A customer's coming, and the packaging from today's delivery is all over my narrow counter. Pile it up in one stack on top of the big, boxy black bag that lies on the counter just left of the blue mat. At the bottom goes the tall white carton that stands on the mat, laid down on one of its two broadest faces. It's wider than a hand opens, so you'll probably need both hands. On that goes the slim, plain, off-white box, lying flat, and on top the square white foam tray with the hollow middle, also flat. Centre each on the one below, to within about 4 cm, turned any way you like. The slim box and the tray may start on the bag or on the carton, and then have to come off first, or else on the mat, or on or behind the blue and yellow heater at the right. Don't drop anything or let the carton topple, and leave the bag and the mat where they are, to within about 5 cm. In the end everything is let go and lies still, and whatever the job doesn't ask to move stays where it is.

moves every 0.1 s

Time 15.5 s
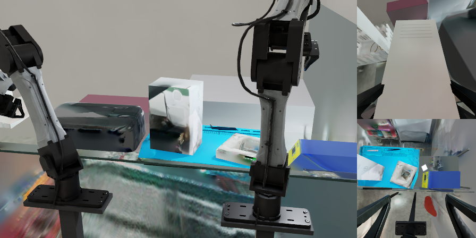C521 R573575523500590544599506489098 L361623574520567572593509465082

L503545494502503492490
L506541493502504492490
L509535493503504492490
L510530493503503493490
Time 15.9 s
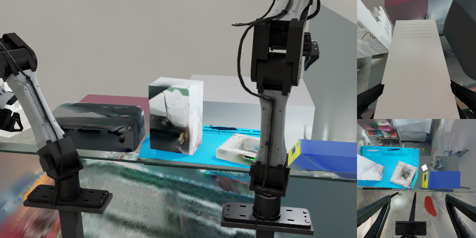C521 R573575523500590544599506489098 L359634574521567571593509465082

L511525493503503492490
L512519493503503492490
L512517493504503492490
L512515493504502493490
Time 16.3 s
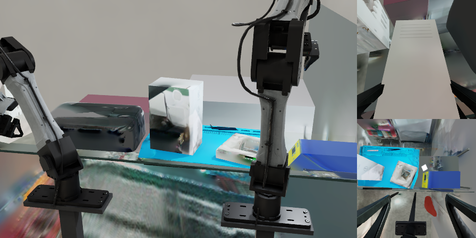C521 R573575523500590544599506489098 L358639574521567571593509464082

L514515492504502492490
L515517492503502492490
L515517492502503491490
L515516492502502491490
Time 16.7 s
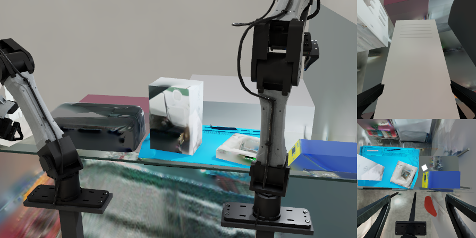C521 R573575523500590544599506489098 L358642574521567571593509464082

L514514492503502492490
L514511492503502493490
L515511492502502492490
L515511491502502491490
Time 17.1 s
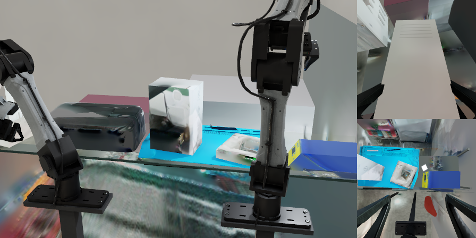C521 R573575523500590544599506489098 L358642574521566572593510464082

L515511491502502491490
L514510491502502492490
L514510491501502492490
L512509493501502493490
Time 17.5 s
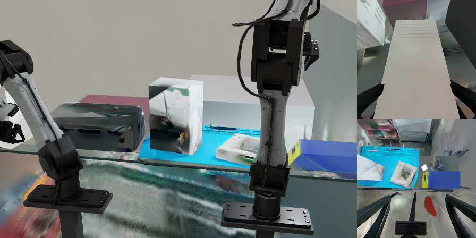C521 R573575523500590544599506489098 L360643573524564573593506464082

L508506495501502496490
L506504497
L505505497
L503505498
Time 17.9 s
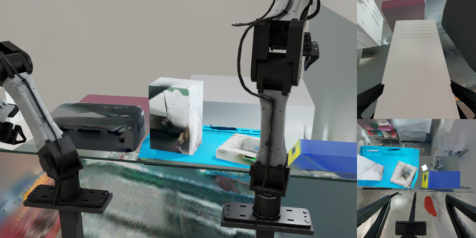C521 R573575523500590544599506489098 L361643573527562574593505463082

L502505498
L502505498
L502505498
L501505498
L501505498
L501504499
L500504499
L500504498
L499504498
L500504499
L499503499
L499503499
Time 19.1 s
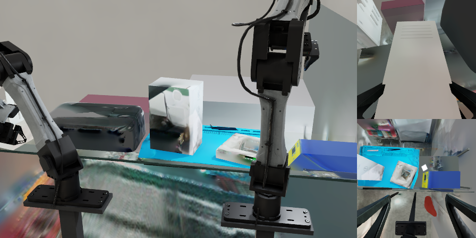C521 R573575523500590544599506489098 L361643572527562574593504462080

L499503499498499500486
L499503499498499500486
L498503499498499501486
L498503499
L498502499
L499502499
L498502499
R498502501501499500500 L498502499499499500514
R496504502502497501500 L498502499
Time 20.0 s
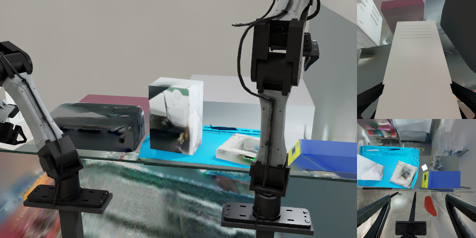C521 R574576523500590543599506489098 L361644572527562573593504463087

R490509505506494501500 L499502500499499500515
R484510507510491502500 L500497501501500500505
R477513507512487504491 L500497501
R471516508513484505491 L500497501
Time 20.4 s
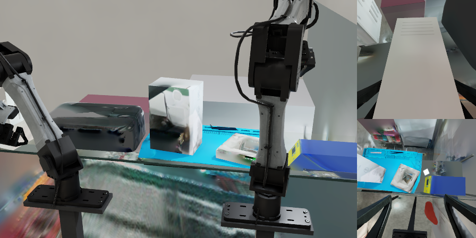C521 R571581526496585552600507495092 L361645572527563573593504463096

R466519510514482506482 L499494502
R464520510514481507486 L497491503
R463519510513480507479 L496484505
R463519509513480508485 L494476507
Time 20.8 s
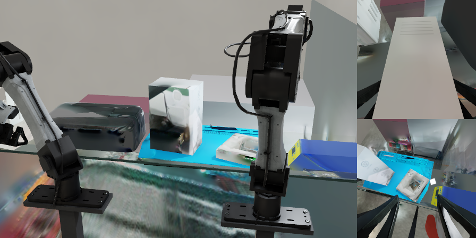C521 R563589531484576563599511513066 L361645571527564572593503463096

R463519509513480508479 L493468508
R463519508513480509486 L492460509503500502500
R462518508514479509479 L493451508505500503500
R462518508513479509485 L493443508507500504500
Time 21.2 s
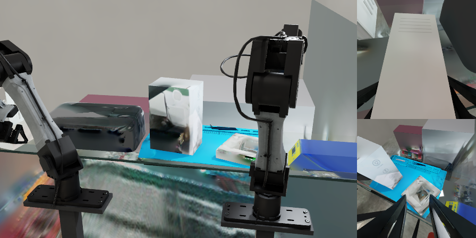C521 R555596536468565569594513531038 L362644569530568567593496463096

R461518506513479510479 L497432507510502505500
R462518506512479510485 L500421508513503507500
R470513501507484508481 L496424514515503509500
R472513500505485508488 L502421516517505509500
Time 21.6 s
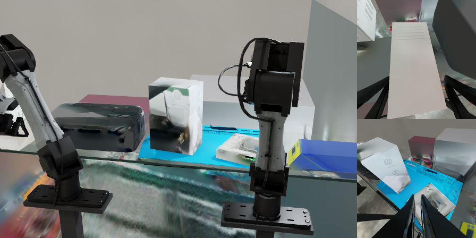C521 R547601539453553571587514547011 L364636567530570565593494463096

R473512503507486508495 L511422514516507506500
R478511501504488506500 L508430515516507506500
R480513498502490507500 L508429518518507507500
R479510501505489507500 L517428519519509506487
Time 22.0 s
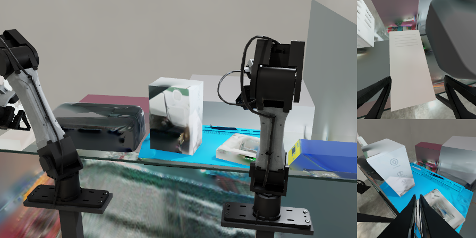C521 R542604541445545571582512556008 L368630566533570564592493460093

R475515503505487508500 L528425518519512504487
R478515500501489508500 L523431519519510505493
R480513498500490508500 L521435518519509505500
R479511500503489508492 L528443515519510503485
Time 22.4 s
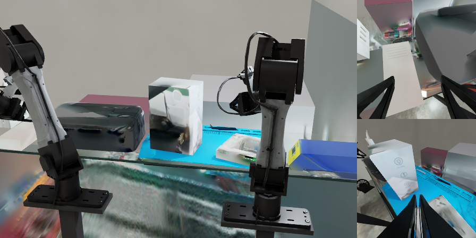C521 R538607544438537569576511564004 L375622567537567564588495453081

R475515501504487509492 L540446512519513501485
R474520499501486510500 L546450511518514500492
R474520499500486511500 L549454510518515499484
R475518499501486511500 L550456509518515498485
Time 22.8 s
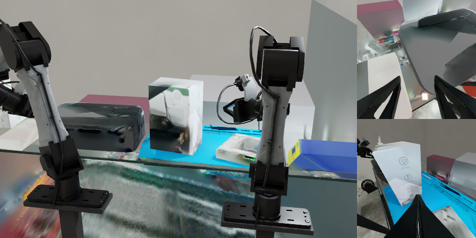C521 R532611547428527564568508573000 L387619567546564561582496443058

R475519498500486511500 L550458508518515497493
R476519497499487510500 L550458508518514497485
R478517497498488509500 L550458507518514497485
R479516496498488509500 L550458507518514496492
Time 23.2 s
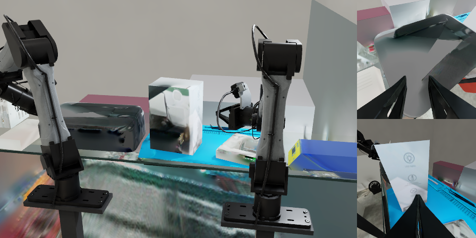C521 R527615549420517558560506580000 L402618566556561556574495432041

R483513496497490508500 L551460507517514495484
R486511495495492506500 L550461507517514495485
R488507496496493505500 L549461508518513495493
R490502497498495504500 L549460508518513495485
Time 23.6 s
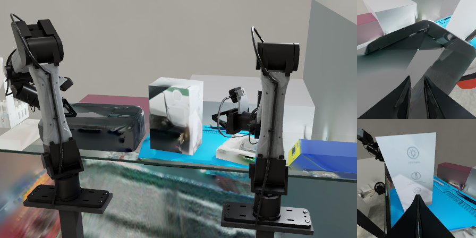C521 R524618548417514554555509583000 L415618566564557551565494424026

R492502497497496503500 L550460506517513493485
R494500498498497502500 L548460506516513492493
R494500498498497502500 L549461506516512492494
R494500498498497502500 L550461506515512491494
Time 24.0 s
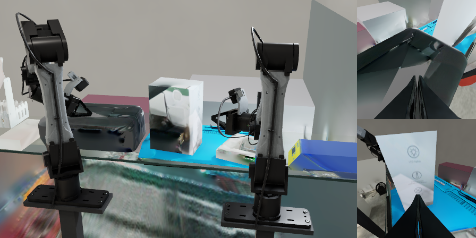C521 R523619548416514553554511583000 L431618566573553543552497415005

R494500498498497502500 L550461504514512490500
R496500499 L550461503513512489496
R497500500 L550461502512512489500
L550461501511512488500
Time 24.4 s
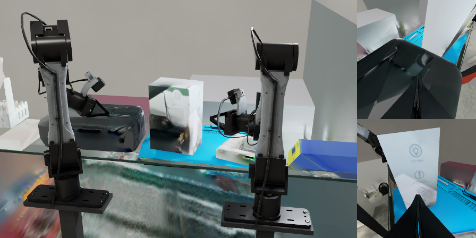C521 R522619547415513551552513584000 L445618565580549535541498409000

L550462501510512488500
R501498501 L548463500509512487500
R501499501 L545465499508511487500
L533466499508508488500
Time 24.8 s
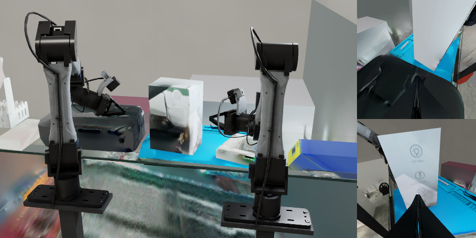C521 R522619547414513550552513585000 L458617565585545528531500405000

L528471499506507488500
L525474499506507489500
L525476499505508489500
L523479498504507489500
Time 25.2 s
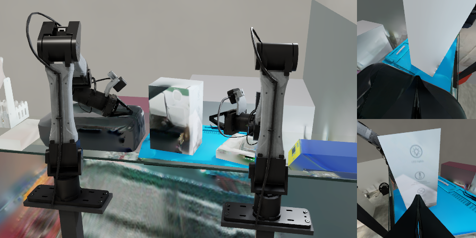C521 R522619547414513550552513585000 L464617565587543524526501404000

L520479499504506490500
L517476498504505490500
L515477499504505490500
L514479499504505490500
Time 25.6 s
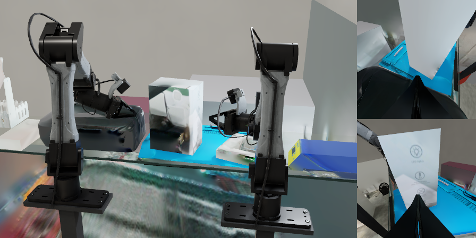C521 R522619547414513550552513585000 L467619565588542523525501403000

L514481499504506490500
L514481498504506490500
L513480498505505491500
L512480498504505492500
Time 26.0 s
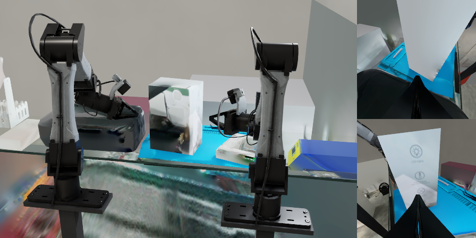C521 R522619547414513550552513585000 L468619565589539522523501403000

L510480498503504493500
L509480498503504493500
L509480498503504493500
L509480498503504493500
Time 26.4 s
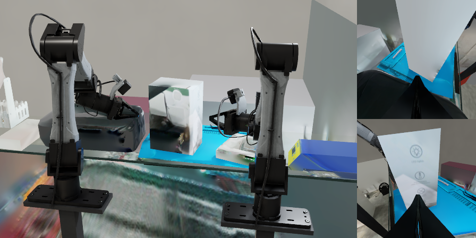C521 R522619547414513550552513585000 L469619565590539521522501403000

L508481498503503493500
L505482500503502494500
L502484501503501496500
L501487501503501497500
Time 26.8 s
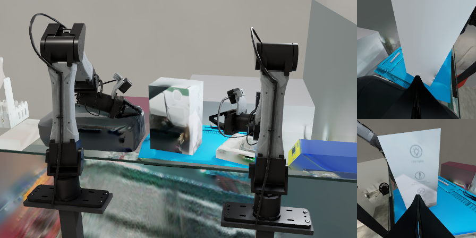C521 R522619547414513550552513585000 L470617564592535519520499402000

L500489502504501499500
L500491502504500500500
L499493503503500500500
L499495503
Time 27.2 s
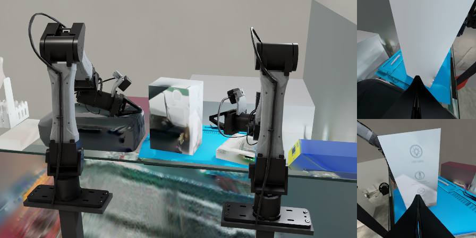C521 R522619547414513550552513585000 L470615564593533519520501402000

L499498502
L499499503
L499499503
L499499502
hold
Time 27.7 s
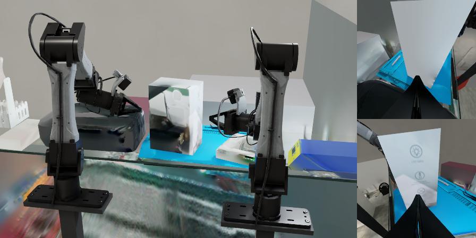C521 R522619547414513550552513585000 L470614564593533519520502402000

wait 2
R489499502500502500500 L509501498500502501500
R479499504500503500500 L516500497500503501500
R479500503499504500500 L516500497500503501500
R482503505497504500500 L517501496
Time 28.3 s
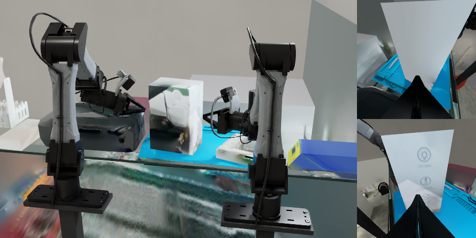C521 R516618548414512550552510585000 L474614564593532516516503401000

R486504506497504501500 L515502496
R486503506497503501500 L515504493
R490503505497503501500 L510508490494498501500
R492500505498502501500 L508511489493498501500
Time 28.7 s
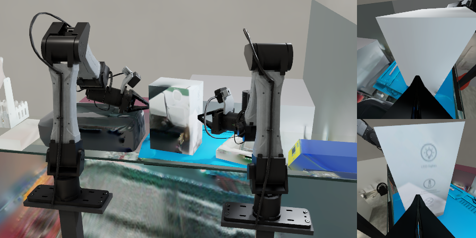C521 R513618549415513552553510584000 L479611564594531517515507401000

R492500505 L507512489494499501500
R491500504 L508511488495499501500
R491500503 L508510488495499501500
R492500502498500501500 L507509488494500501500
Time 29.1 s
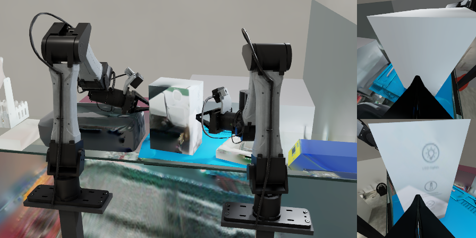C521 R511618550416513552553510584000 L481612563594531516515505401000

R492499501 L506509488494501501500
R492499501 L505509488495501500500
R493499501 L505508488496501500500
R493499501 L505508489496501500500
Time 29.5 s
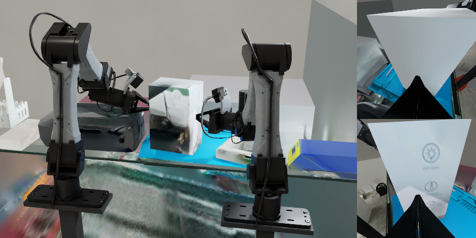C521 R511618550416513552553510584000 L481612563594531516516504401000

R493499501 L505509489496501501500
R493499501 L505509488496501501500
R494499501 L505508489497502501500
R494499500 L505508489497502500500
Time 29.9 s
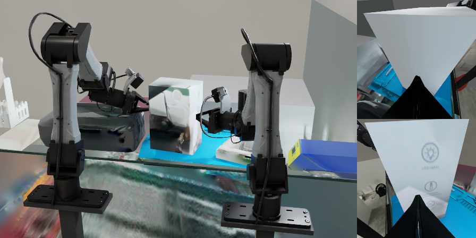C521 R511618551416513553555511583000 L481612562593532517517504401000

R494499499 L505507490497502499500
R494499498 L505506491497502499500
R494499498 L505505492496502499500
R494499498 L505504493497503499500
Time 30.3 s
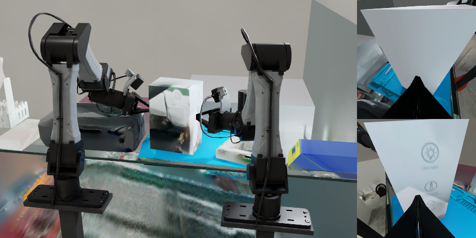C521 R511618551416513553555512583000 L481613562593532517517504402000

R494499498 L505504493497503499500
R494499498 L505503494498503499500
R494499498 L504503494498502499500
R494499498 L504503495498502499500
R494499498 L504503494498502499500
R494499498 L504503494498502499500
R494499498 L504503494498502499500
R494499498 L504503494498502499500
R494499498 L504503494498502499500
R494499498 L504503494498503499500
R494499498 L504503495498503499500
R494499498 L504502495
R494499498 L504502495498502499500
R493499498501497500500 L505501494498503499500
R493498497501496500500 L506501493498504498500
R492497499501496500500 L509499493498505497500
R491495500501495500500 L512496494498506497500
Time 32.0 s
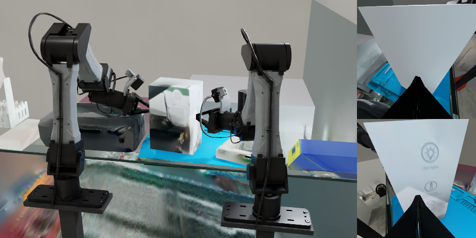C521 R511618551416513553555512583000 L481613561593533517517503402000

R493490507502495500500 L516492499498506496500
R494486513503494500500 L519487505499507495500
R495481517505493500500 L523482513500507495500
R494478517506492500500 L524477519501507495500
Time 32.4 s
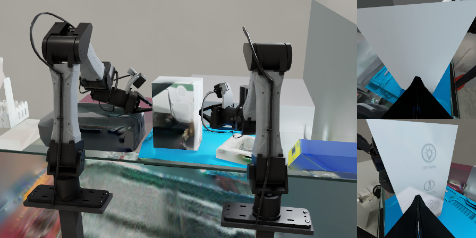C521 R514617559419514557559513580000 L483612564593533516517500401000

R490474512506490500500 L523472520502507494500
R487469508507487500500 L521468520503506494500
R480458500508485500500 L515457515504505494500
R476449495510483501500 L511447510505505494500
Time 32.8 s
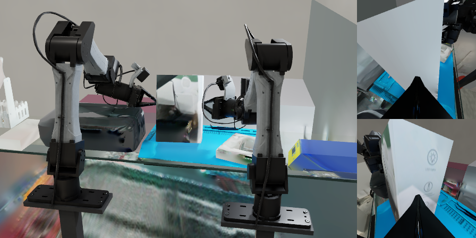C521 R516614567421517559561516578000 L484609569592535516519496402000

R470438486511481501500 L505434504507504493500
R465424481512480501500 L500422501510503492500
R465431477514480501500 L501427501512504492500
R462427475515479501500 L498421502514503492500
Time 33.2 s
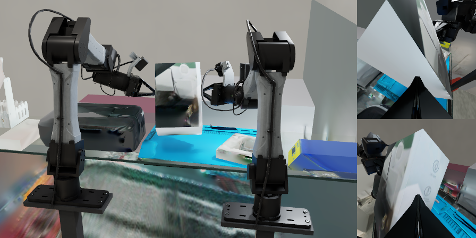C521 R515602569420516558560515578000 L483600569591537517521493403000

R460430473512479501500 L496420500513502492500
R462442472511479501500 L498430500513503492500
R458438471514478501500 L492427499514502493500
R453439470512477501500 L487427495512501493500
